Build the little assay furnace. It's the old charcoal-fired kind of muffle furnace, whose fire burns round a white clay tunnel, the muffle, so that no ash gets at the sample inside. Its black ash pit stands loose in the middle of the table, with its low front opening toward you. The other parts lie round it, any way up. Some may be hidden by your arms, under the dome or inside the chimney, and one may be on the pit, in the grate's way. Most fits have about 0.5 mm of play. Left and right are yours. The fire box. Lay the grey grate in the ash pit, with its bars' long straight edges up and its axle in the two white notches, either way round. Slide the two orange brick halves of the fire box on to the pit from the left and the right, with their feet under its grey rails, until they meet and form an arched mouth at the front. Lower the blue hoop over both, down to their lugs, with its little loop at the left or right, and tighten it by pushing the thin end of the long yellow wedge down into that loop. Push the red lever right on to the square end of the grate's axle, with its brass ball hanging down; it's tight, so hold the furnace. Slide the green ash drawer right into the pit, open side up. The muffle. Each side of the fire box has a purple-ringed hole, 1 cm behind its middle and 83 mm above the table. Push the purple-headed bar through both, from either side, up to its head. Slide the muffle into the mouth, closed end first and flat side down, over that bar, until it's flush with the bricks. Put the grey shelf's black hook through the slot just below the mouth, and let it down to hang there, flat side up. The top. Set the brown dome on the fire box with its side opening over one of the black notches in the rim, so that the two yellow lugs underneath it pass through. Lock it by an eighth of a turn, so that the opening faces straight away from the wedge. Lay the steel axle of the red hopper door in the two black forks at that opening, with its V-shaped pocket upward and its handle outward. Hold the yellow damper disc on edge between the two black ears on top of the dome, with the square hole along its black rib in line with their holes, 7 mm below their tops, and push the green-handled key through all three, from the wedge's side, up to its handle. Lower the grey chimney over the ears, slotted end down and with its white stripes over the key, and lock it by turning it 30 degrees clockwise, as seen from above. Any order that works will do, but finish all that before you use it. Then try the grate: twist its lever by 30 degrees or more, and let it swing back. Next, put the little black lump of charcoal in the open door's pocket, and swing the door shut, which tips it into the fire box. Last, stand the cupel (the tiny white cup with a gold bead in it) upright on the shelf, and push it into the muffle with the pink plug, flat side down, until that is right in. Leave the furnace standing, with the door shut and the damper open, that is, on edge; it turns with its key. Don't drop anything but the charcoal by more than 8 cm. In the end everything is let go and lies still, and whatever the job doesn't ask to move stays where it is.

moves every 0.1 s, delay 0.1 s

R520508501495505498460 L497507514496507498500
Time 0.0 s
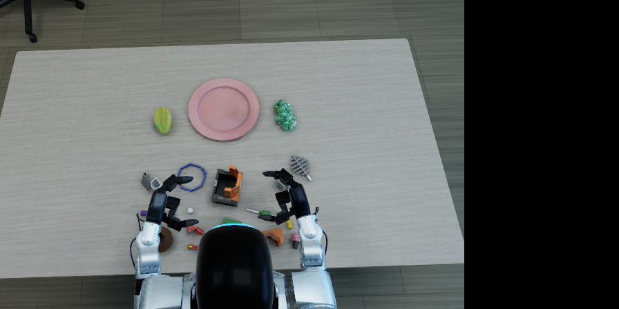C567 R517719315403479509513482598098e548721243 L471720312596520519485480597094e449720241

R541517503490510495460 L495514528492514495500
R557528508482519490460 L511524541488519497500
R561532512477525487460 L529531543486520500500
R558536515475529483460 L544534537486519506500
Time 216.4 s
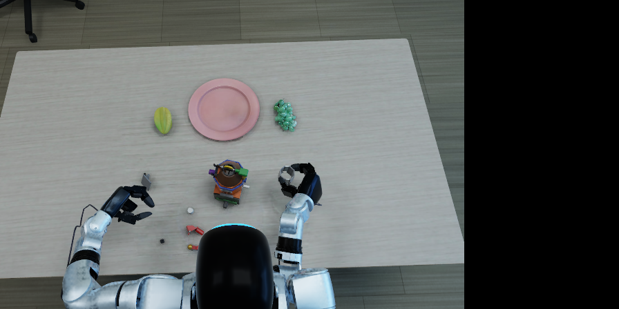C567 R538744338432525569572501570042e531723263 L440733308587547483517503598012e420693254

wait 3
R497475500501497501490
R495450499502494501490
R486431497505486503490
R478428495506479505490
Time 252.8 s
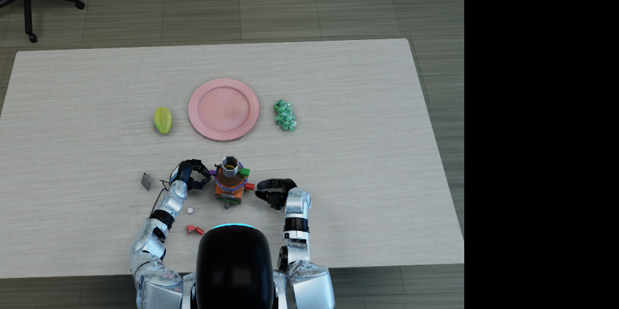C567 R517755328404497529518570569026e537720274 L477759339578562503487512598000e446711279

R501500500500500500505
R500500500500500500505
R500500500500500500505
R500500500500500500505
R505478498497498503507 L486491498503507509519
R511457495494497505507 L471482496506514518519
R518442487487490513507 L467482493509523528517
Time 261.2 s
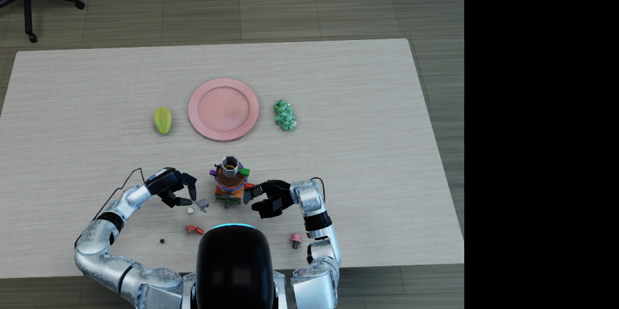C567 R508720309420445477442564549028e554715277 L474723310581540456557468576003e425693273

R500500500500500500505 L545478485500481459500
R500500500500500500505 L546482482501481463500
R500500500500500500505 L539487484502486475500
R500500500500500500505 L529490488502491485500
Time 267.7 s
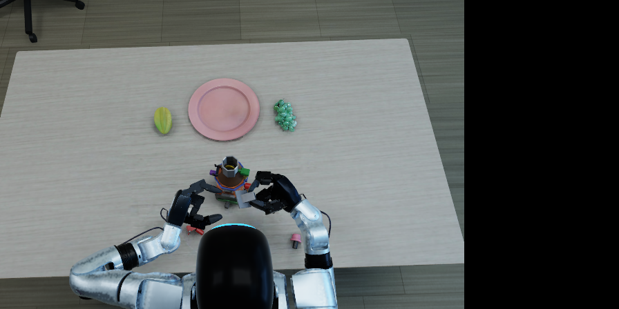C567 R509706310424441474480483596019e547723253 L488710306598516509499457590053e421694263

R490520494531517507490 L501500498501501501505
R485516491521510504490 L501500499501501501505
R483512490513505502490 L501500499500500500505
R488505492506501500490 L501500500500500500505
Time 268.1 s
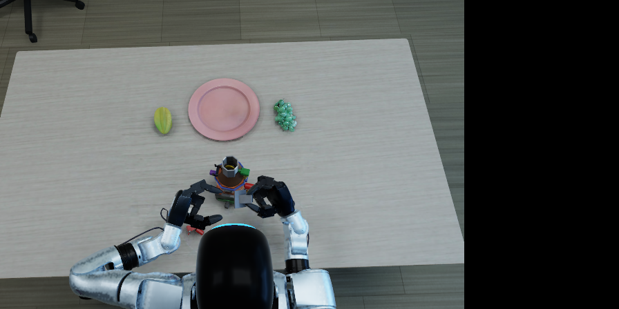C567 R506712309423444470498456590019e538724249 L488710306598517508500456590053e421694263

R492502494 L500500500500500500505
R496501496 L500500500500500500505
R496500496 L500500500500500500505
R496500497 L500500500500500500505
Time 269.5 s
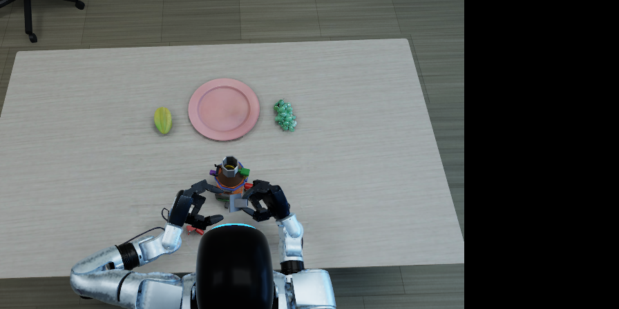C567 R504712307423444469497455589019e536724248 L490710306598516508500456590054e422695264

L516503502
L514504501
L513503501
L508502500500500501460
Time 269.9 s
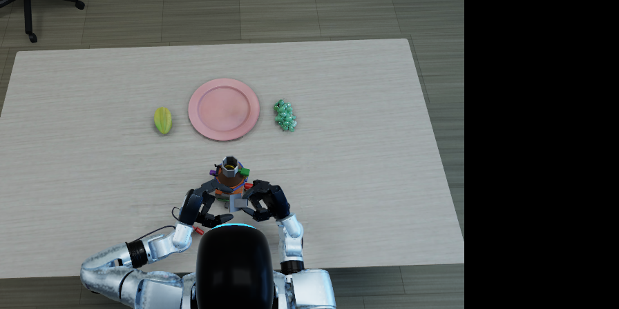C567 R504712307423444469497455589019e536724248 L496711307598517508500456590054e425699266

L503501500500500501460
L501500500501500500460
L501499500501500500461
L501499500501500500461
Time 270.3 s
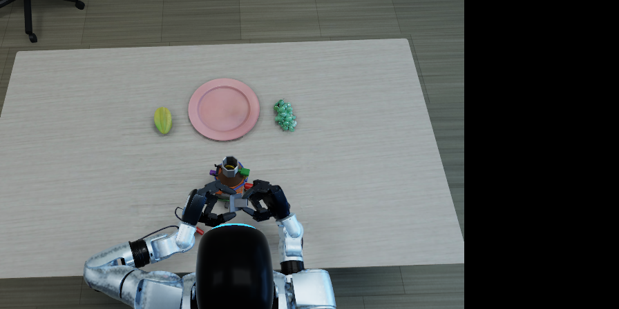C567 R505712307423444469498454589019e536724248 L496711307598518508501456590043e426700267

L501499500500500500461
hold
hold
hold
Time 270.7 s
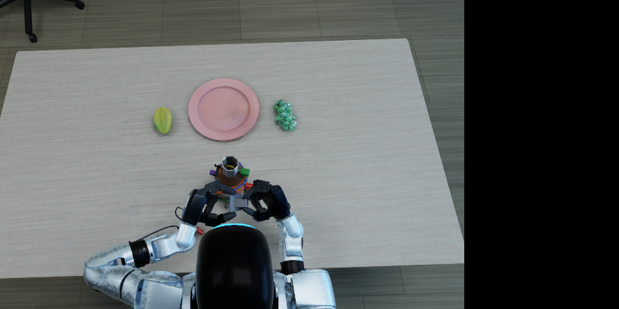C567 R505712307423444469498454589019e536724248 L496711307598518508501456590043e426700267

hold
R500500500500499500516
R500500500500499500516
R500500500500499500513
R500500500499500500509
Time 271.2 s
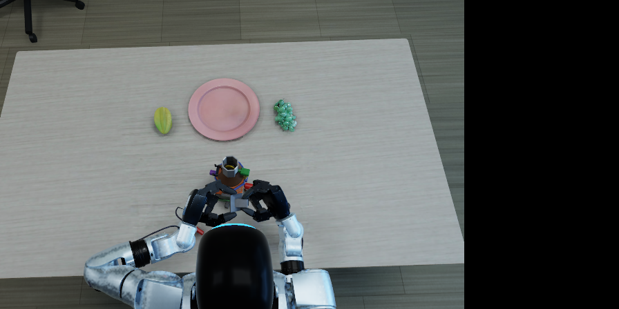C567 R504712307424444468497454589023e536724248 L497711307598518508501456590043e426700267

R500500501499500500507
R501500501500501500506
R501500501500501500506
R501500501500501500506
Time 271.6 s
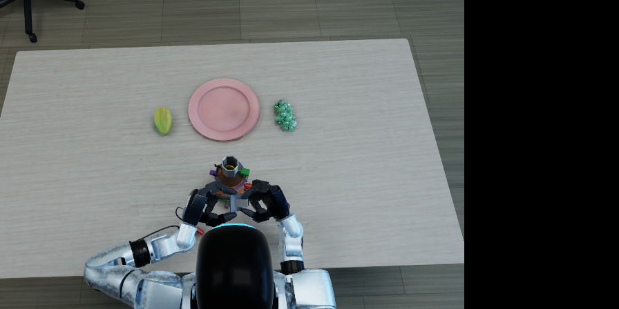C567 R504712307424444468496455589024e537724249 L497711307598518508501456590043e426700267

R509506504500501500505
R517512507500500500505
R521514508500501500505
R520513507500501501505
R512508504500501501505
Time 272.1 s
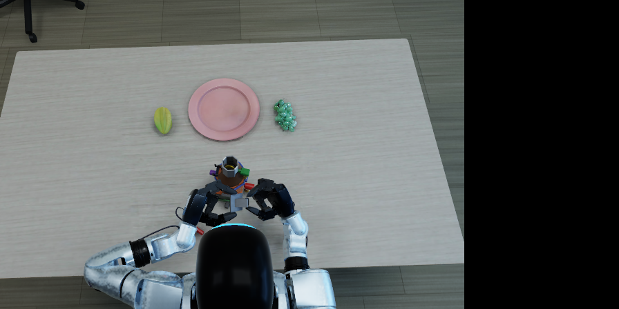C567 R509716309423444468496455589024e538724251 L497711307598518508501456590043e426700267

R507503502500501501505
R503500500500501501505
R502499500500500500505
R502500500500500500505
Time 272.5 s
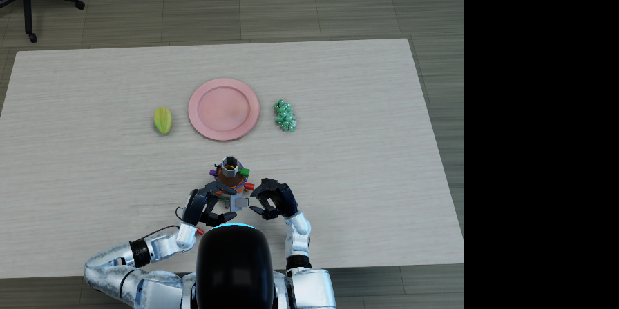C567 R510717310424444469496455589024e539724252 L497711307598518508501456590043e426700267

R502500500500500500505
R502500500500501501505
R501500500500501501505
R501500500500500500505
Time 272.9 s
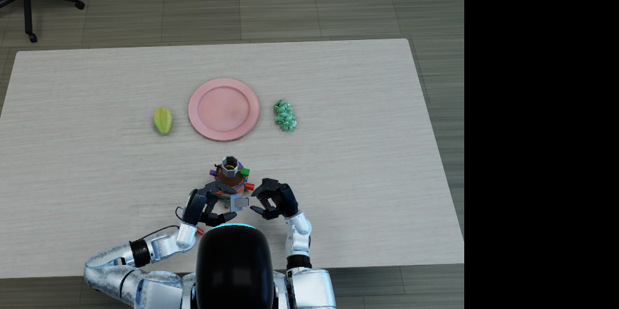C567 R511717310424444469497455589024e539724252 L497711307598518508501456590043e426700267

R500500500500500500505
R500500500500500500505
R516511502492499502515 L498506499508504510490
R532522503484498503515 L496512497515508520490
R539525498472497505513 L495518495523511531490
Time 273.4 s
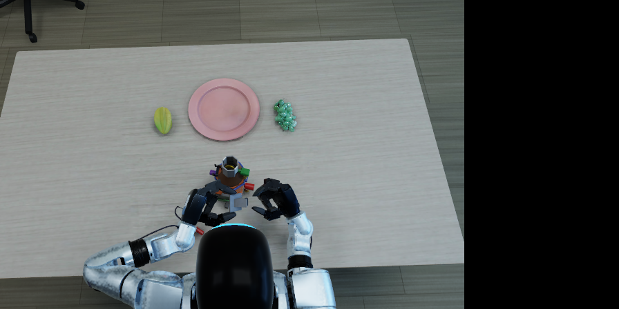C567 R515720310424441472496462592030e542724251 L496712307596526506508450586043e425699267

R537522493465497508510 L496521494524512534490
R530515488461496509508 L496521495525512536490
R526510488461496509507 L496521495526511536490
R521507487462496508506 L495521495527510536490
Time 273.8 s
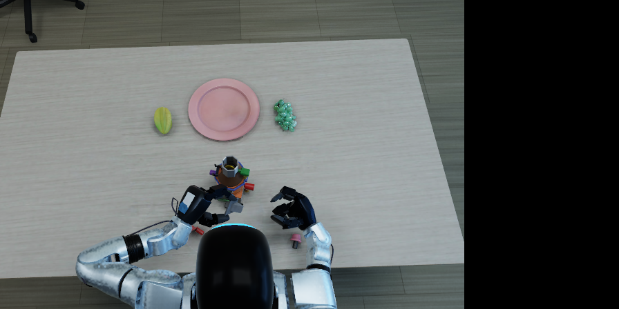C567 R527728306430429499493505600034e550721245 L494718305579561506542438566043e424694269

R518505487464497508506 L494521496528510535490
R513503490473498506505 L494521497529509535490
R510501493480499505505 L494521498530509534490
R506500497490500502505 L495520499531509532490
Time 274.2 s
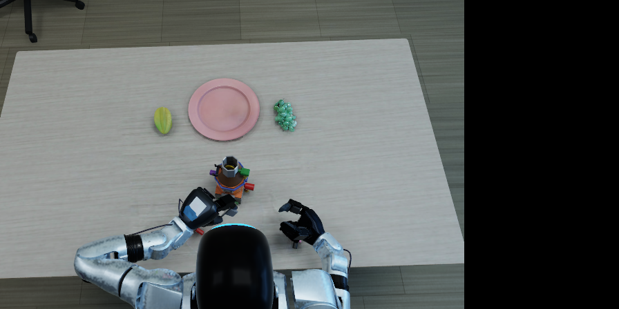C567 R531730302435427522488539591034e556718240 L493726303550584522573446541043e424693271

R505500499495500501505 L496520500533509531490e505513500
R504500500499501500505 L496521500535509529490e506516498
R504500500499501499505 L495521502537509528490
R504500501500501499505 L495521504538511526490
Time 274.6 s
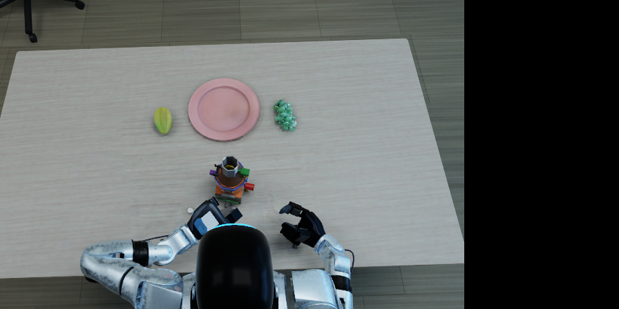C567 R531730302436427525487542590034e557717240 L491733303524583550593465514043e426697271

R504500501500501499505 L496522504538512524490
R503500500500501499505 L497524508537513521490
R502500500500500500505 L499525511536514518490
R501500500500500500505 L500520515526511512490
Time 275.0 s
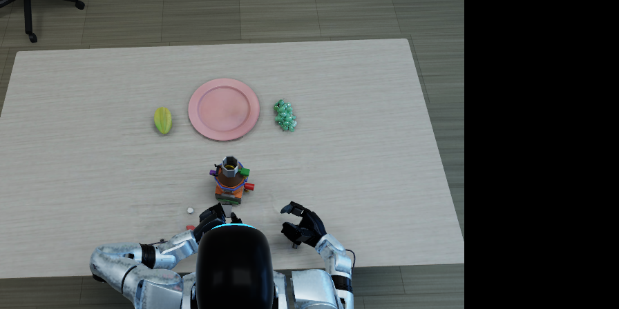C567 R532730302436428525488542590034e557717240 L491742306514560579599490490043e430702272

R501500500500500500505 L501516516517508507490
R500500500500500500505 L500508511508504503490
R500500500500500500505 L501502507505501501490
R500500500500500500505 L500498503
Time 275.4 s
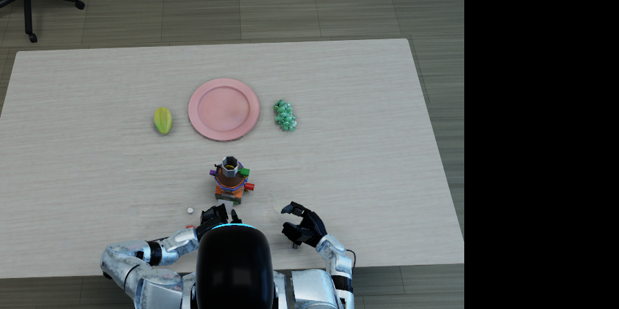C567 R532730302435428525488542590034e557717239 L491746310516550585598498483043e433705273

R500500500500500500505 L501498502
R500500500500500500505 L501498501
R500500500500500500505 L501498501e502498505
R500500500500500500505 L502498500e502498505
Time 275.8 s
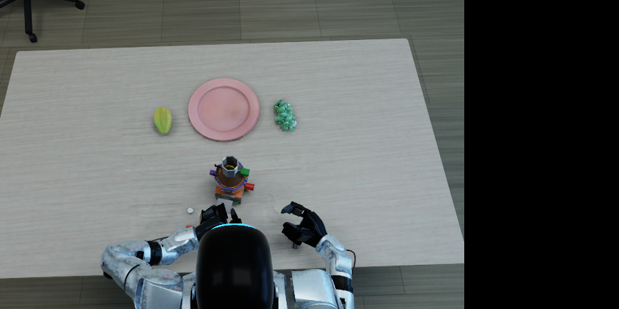C567 R532730302435428525488542590034e557717239 L491745310516548586598498483043e433705273

R500500500500500500505
R500500500500500500505 L499502499
R500500500500500500505
R500500500500500500505
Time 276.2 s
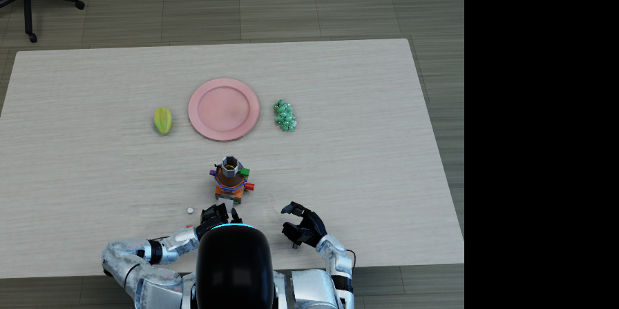C567 R532730302435428525488542590034e557717239 L491745310516548586598498483043e433705274

R500500500500500500505
R500500500500500500505
R500500500500500500505
R500500500500500500505
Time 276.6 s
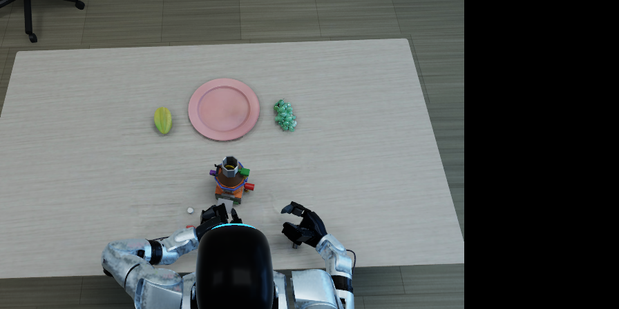C567 R532730302435428525488542590034e557717239 L491746310516548586598498483043e434705274

R500500500500500500505 L502500505
R500500500500500500505 L504500510502499500490
R500500500500500500505 L503500509
R500500500500500500505 L501500505
R500500500500500500505 L499500502
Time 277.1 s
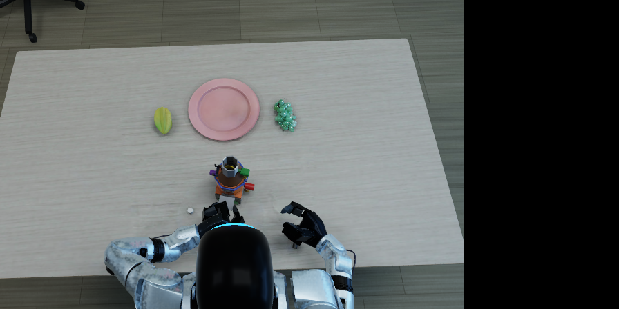C567 R532730302435428525488542590034e557717239 L492746312515547587599498483043e434706275

R500500500500500500505
R500500500500500500505
R500500500500500500505 L500500502
R500500500500500500505 L501500503
R500500500500500500505 L501500503
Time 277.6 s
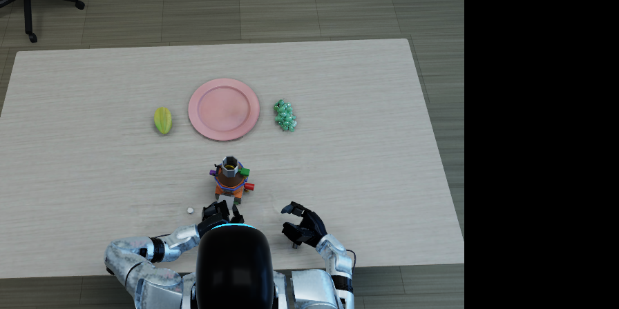C567 R532730302435428525488542590034e557717239 L492746313515547587599499484043e435706275

R500500500500500500505 L501500503
R500500500500500500505 L501500503e504496509
R500500500500500500505 L501500504e505495511
R500500500500500500505
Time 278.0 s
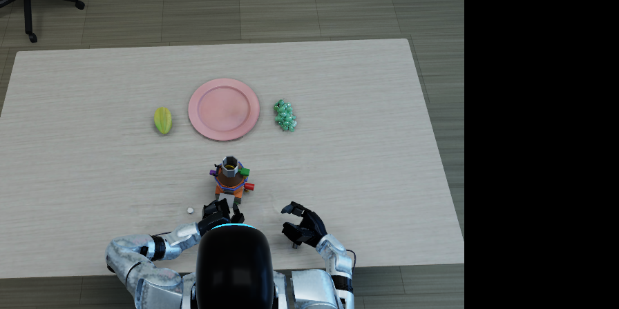C567 R532730302435428525488542590035e557717239 L492746314516547587598499483043e435705277

R500500500500500500505 L499500502
R500500500500500500505 L500500502
R500500500500500500505 L501500503
R500500500500500500505 L501500503
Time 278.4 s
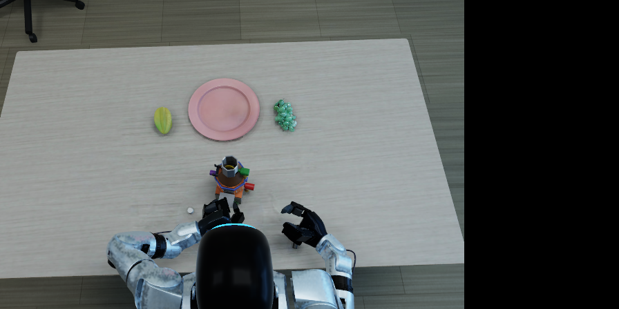C567 R532730302435428525488542590035e557717239 L492746314515547587599499484043e436704279

R500500500500500500505 Le502498505
R500500500500500500505
R500500500500500500505
R500500500500500500505
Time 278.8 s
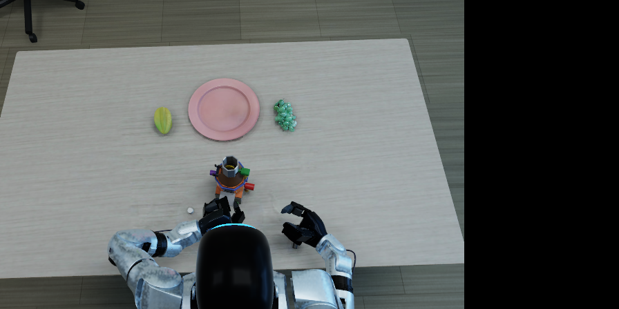C567 R532730302435428525488542590035e557717239 L492746315515547587599499483043e437704280

R500500500500500500505
R500500500500500500505
R500500500500500500505 L500500501
R500500500500500500505 L501500502
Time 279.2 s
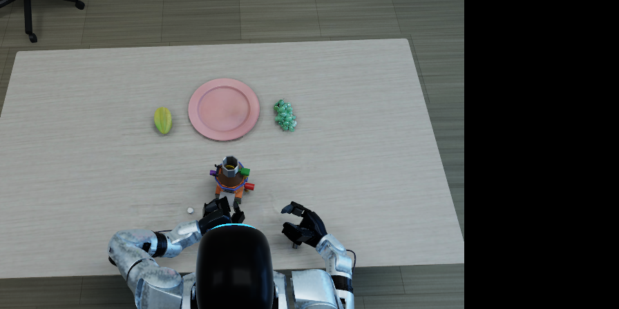C567 R532730302435428525488542590035e557717239 L492746315515547587599499484043e437704280

R499500500500500500505 L501500503
R500500500500500500505 L502500503
R500500500500500500505 L501500503
R500500500500500500505 L501500501
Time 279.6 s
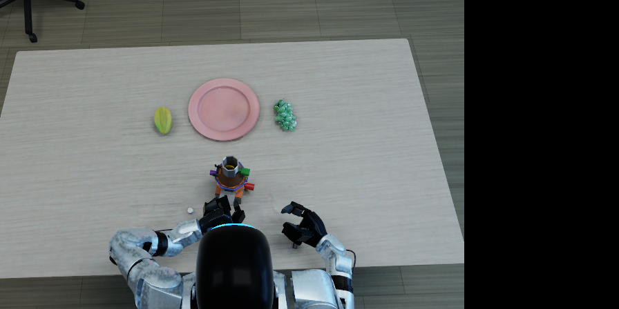C567 R532730302435428525488542590035e557717239 L493746316515547587599499484043e437704280

R500500500500500500505 L500501501
R500500500500500500505 L500502501
R500500500500500500505 L500503500
R500500500500500500505 L500504500e505500505
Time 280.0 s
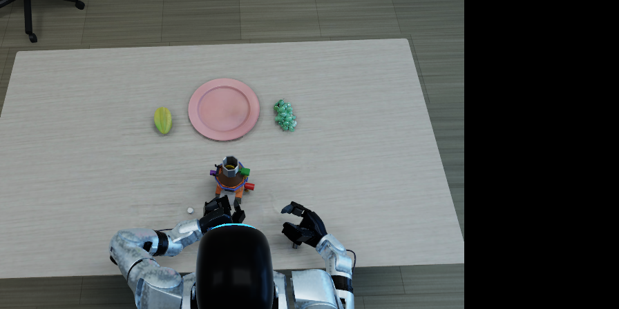C567 R532730302435428525488542590035e557717239 L493746316515547587599499483043e438704280

R500500500500500500505 L499504499e505499505
R500500500500500500505 L498505498499499501490
R500500500500500500505 L498505498
R500500500500500500505 L498505498
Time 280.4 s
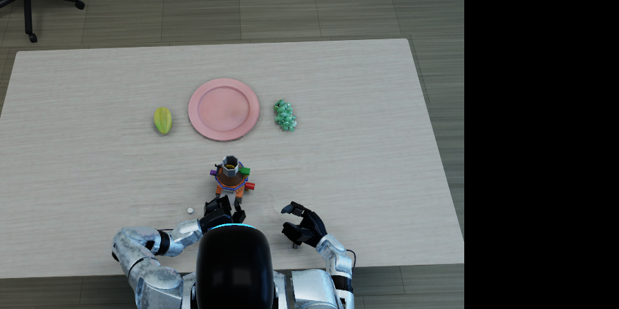C567 R532730302435428525488542590035e557717239 L493747316515546588599498484043e439704281

R500500500500500500505 L498504498
R500500500500500500505 L498504498
R500500500500500500505 L498504498
R500500500500500500505 L498504498
R500500500500500500505 L498504498
R500500500500500500505 L498504498
R500500500500500500505 L499503498
R500500500500500500505 L499503498
R500500500500500500505 L499503499
R500500500500500500505 L499502499
R500500500500500500505 L499502499
R500500500500500500505 L499502499
R500500500500500500505
R500500500500500500505
R500500500500500500505
R500500500500500500505
R500500500500500500505
R500500500500500500505
R500500500500500500505 L500501499498500501490
R500500500500500500505 L500501500496500501490
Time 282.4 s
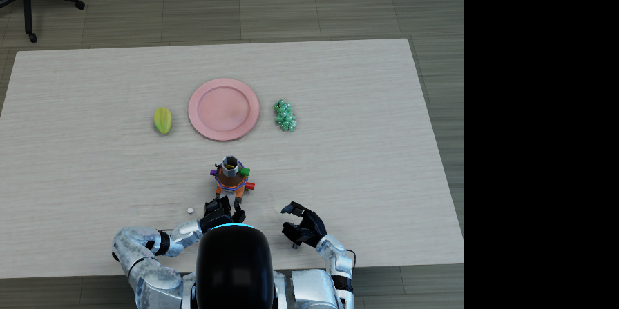C567 R532730302436428525488542590035e557717239 L493747316515546587599498484043e439704282

R500500500500500500505 L500501500495500502490
R500500500500500500505 L500500500495500501490
R500500500500500500505 L500500500495500501490
R500500500500500500505 L500500501495500501490
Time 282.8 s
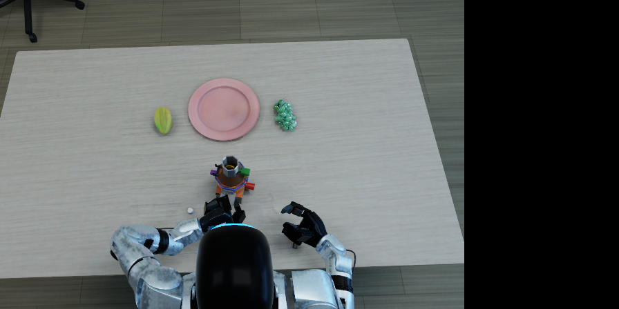C567 R532730302436428525488542590035e557717239 L493747316515552584599498484043e438702282

R500500500500500500505 L500500501495500501490
R500500500500500500505 L500500501495500501490
R500500500500500500505 L500501501496500502490
R500500500500500500505 L500501500496499502490
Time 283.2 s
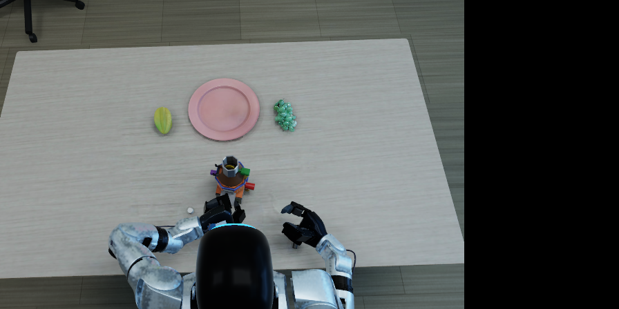C567 R532730302436428525488542590035e557717239 L493747316515556581599498483043e437701283

R500500500500500500505 L500501500496499501490
R500500500500500500505 L500501501496499501490
R500500500500500500505 L500501501497500501490
R500500500500500500505
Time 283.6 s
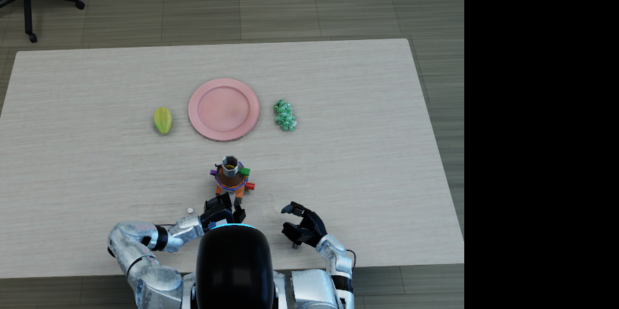C567 R532730302436428525488542590035e557717239 L493747316514559579599498484043e437700284

R500500500500500500505
R500500500500500500505
R500500500500500500505
R500500500500500500505 L500501501499500501515
R500500500500500500505 L500501501499500501515
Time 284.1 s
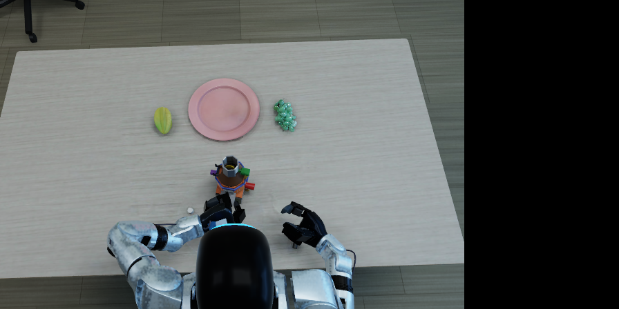C567 R532730302436428525488542590035e557717239 L493747316514560579599498483043e437700284

R500500500500500500505 L500501501500500501513
R500500500500500500505 L501497503502499499508
R500500500500500500505 L506488508505500496506
R500500500500500500505 L506489506504500497506
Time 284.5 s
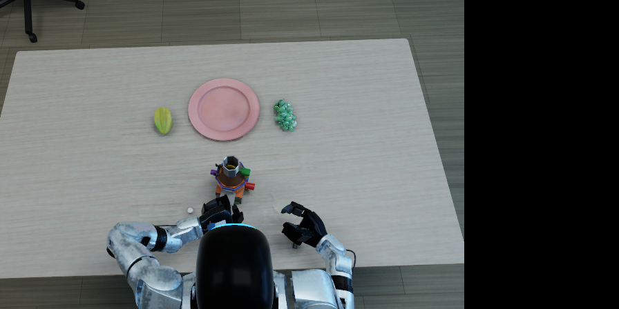C567 R532730302436428525488542590035e557717239 L491750315511563577599502485047e437700283

R500500500500500500505 L505492504503501497505
R500500500500500500505 L502489495502501498505
R500500500500500500505 L499486487501500499505
R500500500500500500505 L498486482500500500505
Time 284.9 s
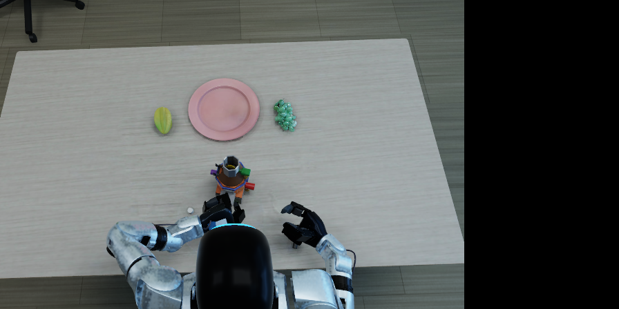C567 R532730302436428525488542590035e557717239 L492746314512561579599500485048e436699283

R500500500500500500505 L499489482500501500505
R500500500500500500505 L500493489500501500505
R500500500500500500505 L500497494500501500505
R500500500500500500505 L500500497499500500505
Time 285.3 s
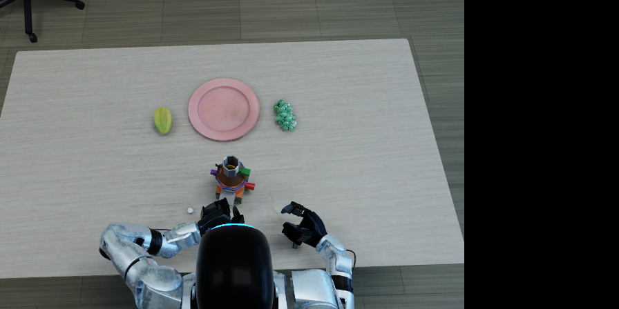C567 R532730302436428525488542590035e557717239 L492743310513560579599500484048e434697283

R500500500500500500505 L499501498499500500505
R500500500500500500505 L499501498499500501505
R500500500500500500505 L499502498499500501505
R500500500500500500505 L499502498499500501505
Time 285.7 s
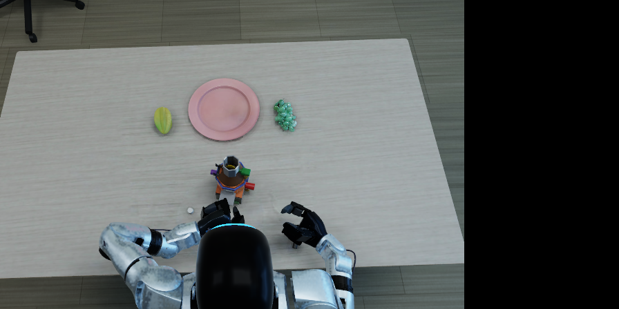C567 R532730302436428525488542590035e557717239 L492743310512561579599500485048e434697283

R500500500500500500505 L500501499500500500505
R500500500500500500505 L500501499500500500505
R500500500500500500505 L500500500500500500505
R500500500500500500505 L493494488493492498479
R500500500500500500505 L487487476486483495479
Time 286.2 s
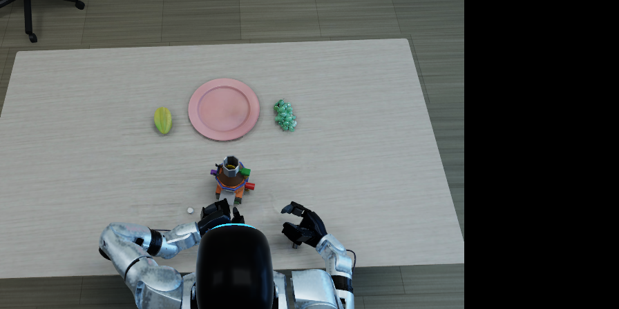C567 R532730302436428525488542590035e557717239 L491743309510562578599500487047e433697281

R500500500500500500505 L484488474479474491484
R500500500500500500505 L486493480476470489493
R500500500500500500505 L485500489474467489500
R500500500500500500505 L483504494473465490500
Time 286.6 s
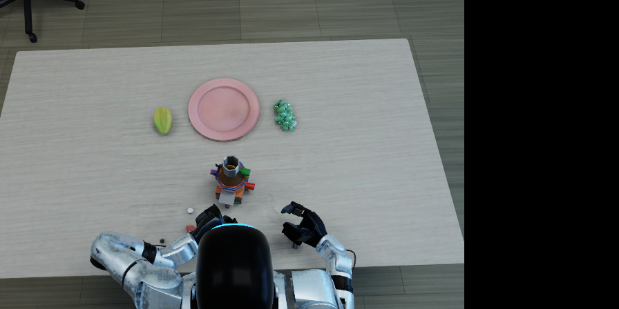C567 R532730302436428525488542590035e557717239 L485741302495581559597491522032e430698277

R500500500500500500505 L483509496473465490500
R500500500500500500505 L484512496473465490500
R500500500500500500505 L483516497473465490500
R500500500500500500505 L483519498473465490500
